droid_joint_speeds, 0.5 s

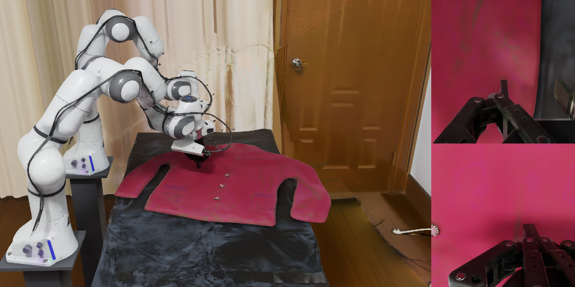R joints 30 37 16 -108 -8 157 -17, 478 199 49, 11 23 -97, -91 42 0, 0. L joints -1 14 20 -141 -29 152 22, 452 454 47, 6 -15 -99, -36 92 -16, 56. Camera 486 -1590 952, 3 91 -41, 100 -4 0

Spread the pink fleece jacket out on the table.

[0.01, 0.06, -0.02, 0.01, -0.02, 0.05, 0.01, 1.00, 0.03, 0.07, -0.05, 0.01, -0.09, 0.05, 0.07, 0.37]
